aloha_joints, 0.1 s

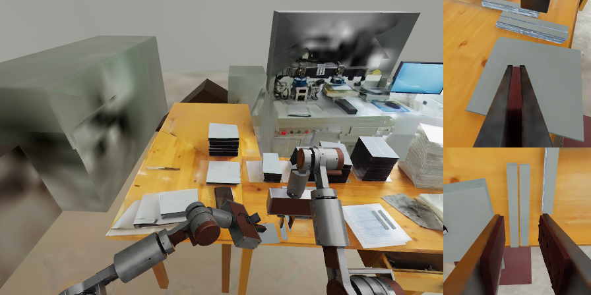R joints 139 -102 -85 -72 -13 121 2, 516 -228 48, -1 0 -100, -5 -100 0, 24. L joints -114 -103 148 -78 -24 51 13, 510 -144 24, 24 -74 -63, -95 -31 0, 0. Torso joints 28. Base. Camera 55 0 710, 82 0 -58, 0 -100 0
[-1.982, -1.806, 2.590, -1.361, -0.421, 0.897, 0.235, 0.00, 2.432, -1.772, -1.489, -1.261, -0.228, 2.117, 0.035, 0.29, 0.028, 0.000, 0.000, 0.000]

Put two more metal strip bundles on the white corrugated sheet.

[-1.982, -1.806, 2.590, -1.361, -0.422, 0.897, 0.235, 0.00, 2.423, -1.772, -1.489, -1.263, -0.229, 2.105, 0.035, 0.29, 0.028, 0.000, 0.000, 0.000]
